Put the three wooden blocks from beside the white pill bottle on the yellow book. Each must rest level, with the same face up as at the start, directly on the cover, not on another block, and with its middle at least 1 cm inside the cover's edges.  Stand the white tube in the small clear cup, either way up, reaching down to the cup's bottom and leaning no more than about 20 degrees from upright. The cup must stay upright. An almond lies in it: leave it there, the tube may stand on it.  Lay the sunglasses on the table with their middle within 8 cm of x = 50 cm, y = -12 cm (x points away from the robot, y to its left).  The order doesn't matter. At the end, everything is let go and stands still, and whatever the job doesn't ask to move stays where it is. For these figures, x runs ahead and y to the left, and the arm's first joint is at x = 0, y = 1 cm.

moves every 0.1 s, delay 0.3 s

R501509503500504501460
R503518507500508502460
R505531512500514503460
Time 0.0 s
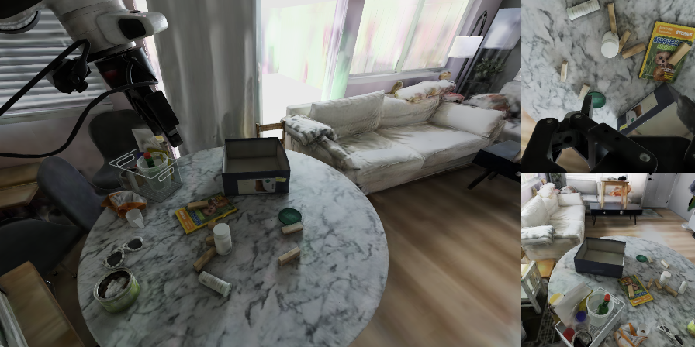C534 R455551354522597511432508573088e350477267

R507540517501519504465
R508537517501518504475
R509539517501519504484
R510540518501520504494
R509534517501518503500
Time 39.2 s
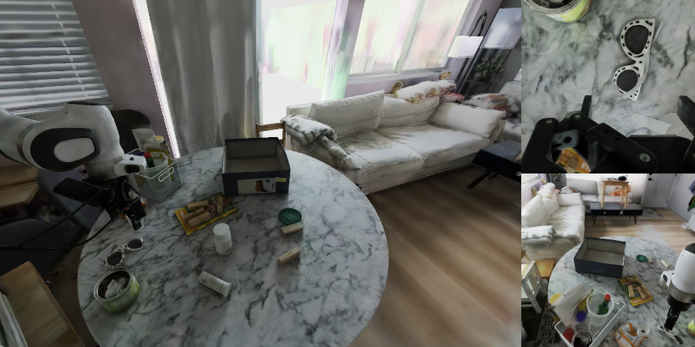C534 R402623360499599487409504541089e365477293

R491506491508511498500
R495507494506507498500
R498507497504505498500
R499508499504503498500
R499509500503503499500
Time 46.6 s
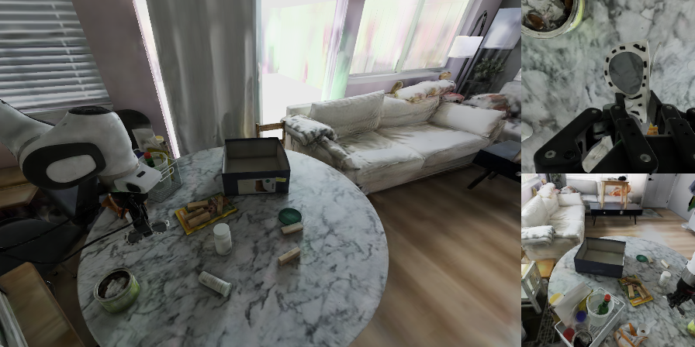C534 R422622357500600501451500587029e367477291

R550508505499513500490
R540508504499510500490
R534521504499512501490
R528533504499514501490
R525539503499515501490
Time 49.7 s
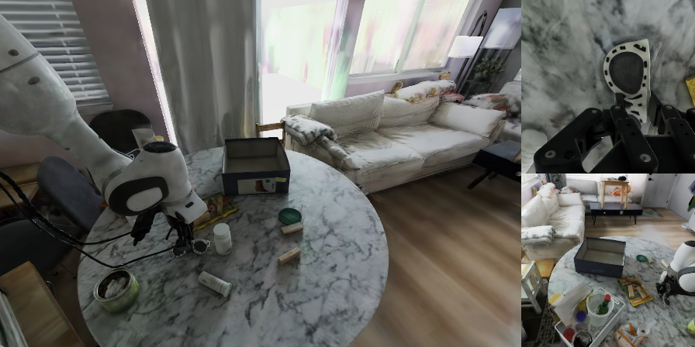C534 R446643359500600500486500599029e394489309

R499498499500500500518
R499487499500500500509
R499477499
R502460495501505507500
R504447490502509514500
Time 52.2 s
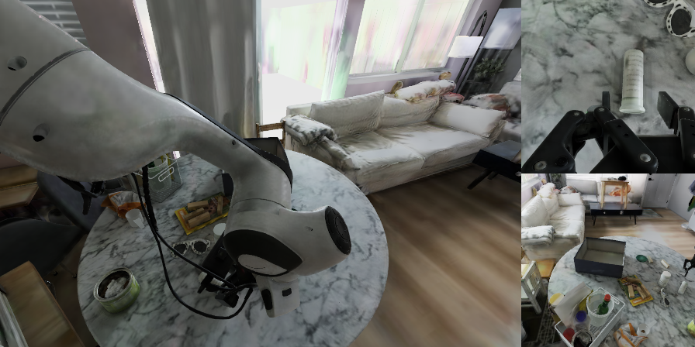C534 R478630323441578523538501593055e421506294

R490510518506505508500
R491505517505503505500
R492502515505503503500
R493500514505502502500
R492500513505502501500
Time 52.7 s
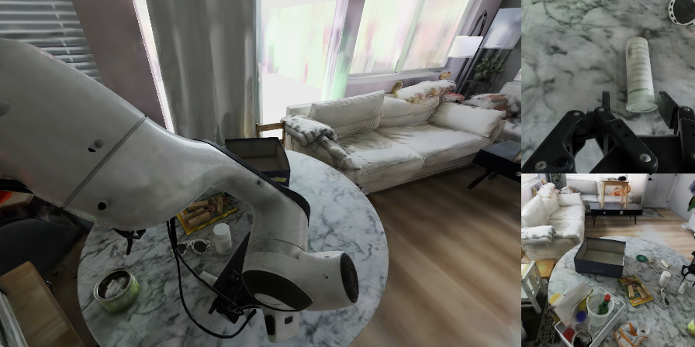C534 R477640324434570529543503590055e429516293

R491501513505502501500
R490502513505503501500
R490503513504503500500
R493501512504502500500
R494499511504502500500
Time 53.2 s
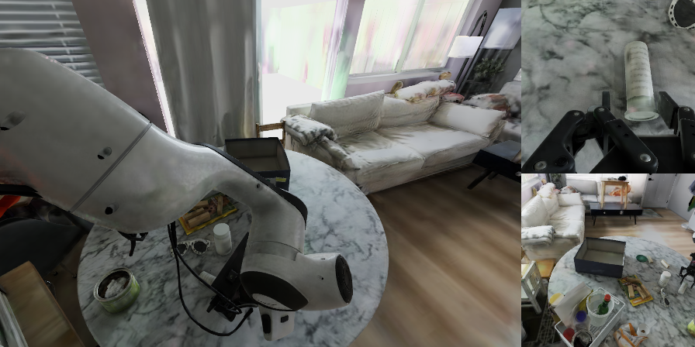C534 R475641325433568530543503590055e429517293

R496497510504502500500
R497497509504502500500
R498497509504502500500
R498497509504502500500
R498497507504502500500
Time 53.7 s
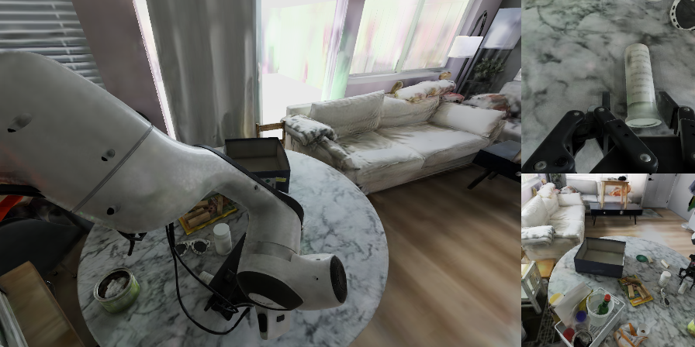C534 R473642326433568530543504590055e429517294

R498497504503501499500
R499497501
R499497500
R499496499
R500497499
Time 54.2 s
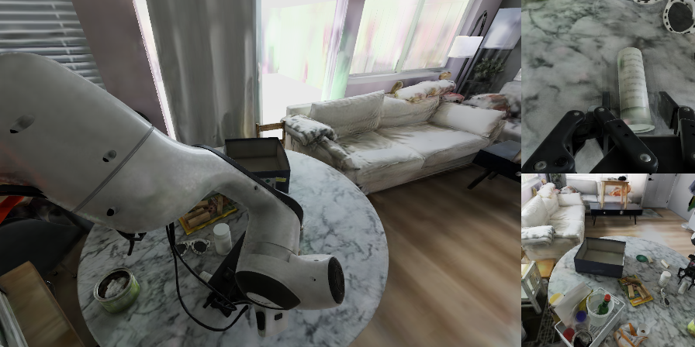C534 R473642329433567532545502589055e429517294

R500498499
hold
hold
hold
hold
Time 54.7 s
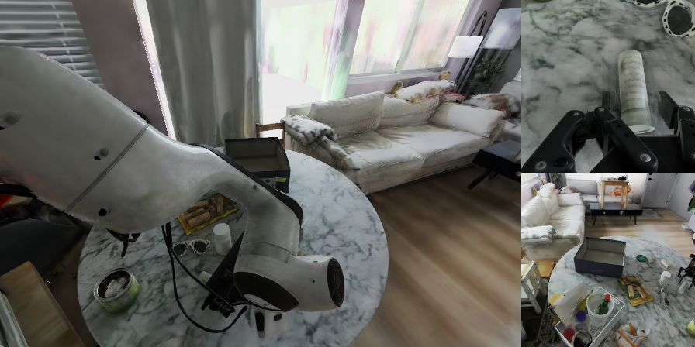C534 R472641328434567534545500589055e429516293

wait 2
R500501500500500501460
R500501500500500501460
R500500500500500501460
R500500500500500501460
R500500500500500501467
R500499500500500501472
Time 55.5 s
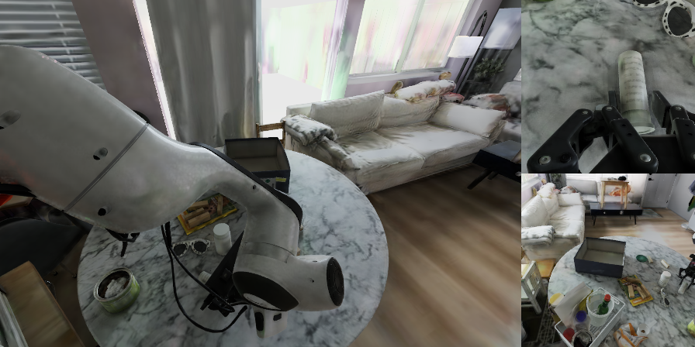C534 R472641329434567534545500589043e429516293

R500489500500500500472
R500478500500500500472
R495463504497499493490
R489450507494499486490
R475454515492498482490
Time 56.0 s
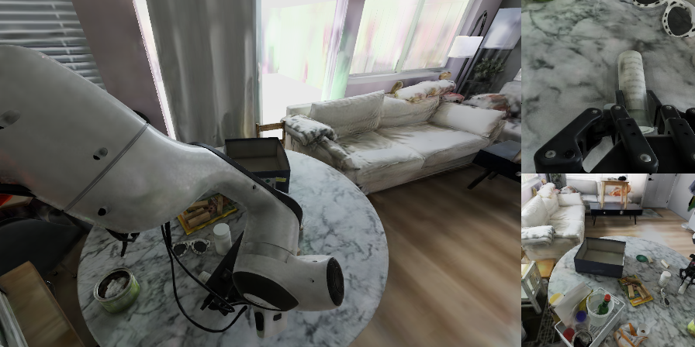C534 R472641329434567534545500589029e429516293

R462462520490498481490
R453473521489498482490
R450481519489499482490
R450485517489499482490
R454485515490499482490
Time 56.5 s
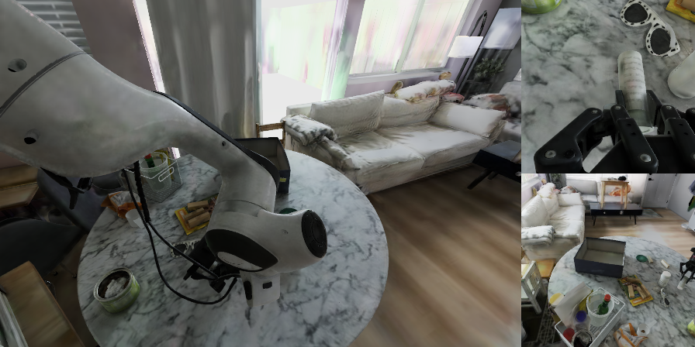C534 R470629335445578530543496590029e416501295

R455484515490499482490
R457482516491499481490
R459482516491499481490
R459481517491500481490
R459480518492500481490
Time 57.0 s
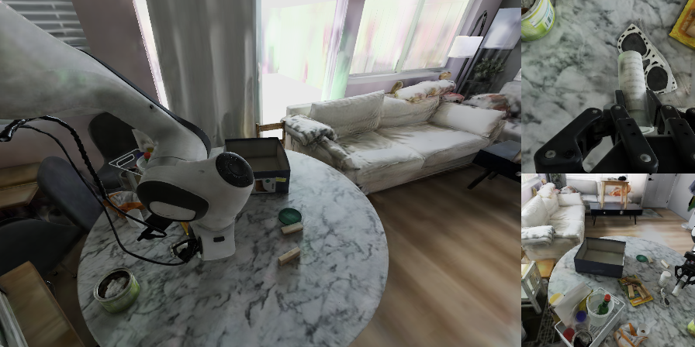C534 R454625345461590521540496591029e396487297

R461481518493500481490
R462481519493499481490
R462481520493499480490
R464481521493499481490
R464481522494500481490
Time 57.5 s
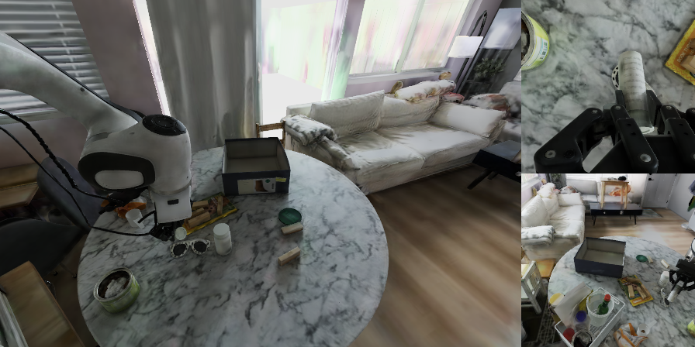C534 R441621353479597512538497592029e380480295

R465480523494500481490
R467481522495500481490
R466481524495499481490
R466481525496499481490
R467481525496499481490
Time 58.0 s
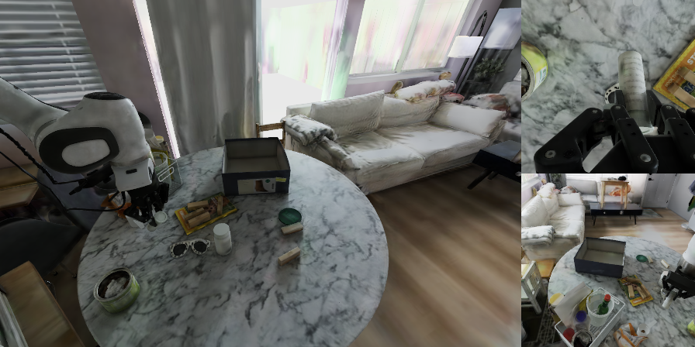C534 R425616362502600500535499594029e366477292

R467481524495499482490
R466481524494500481490
R469480525494500482490
R469478528494500481490
R469477531494499481490
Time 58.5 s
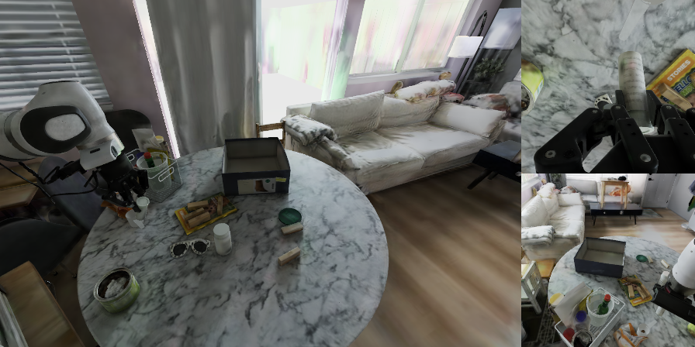C534 R411612371523597494532498595029e357476291

R469478532495499482490
R467486535494499482490
R469493534494499482490
R474499532495500485490
R483510526497500491490
